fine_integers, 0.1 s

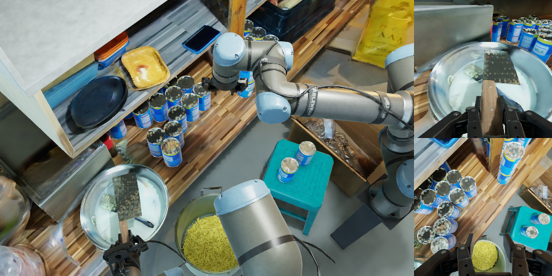R 564 67 369, 26 -22 -94, -62 -79 1, 49. L 442 565 102, 80 -28 -53, -29 -96 8, 30. Camera 26 530 1263, 41 -30 -86, -60 -80 0
56375,6673,36865,28183,-9742,4913,4945,44219,56496,10245,25597,-3190,14001,2983

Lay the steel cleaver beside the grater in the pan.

56348,6698,36876,28189,-9733,4913,4963,44299,56562,9265,26479,-3422,12607,22
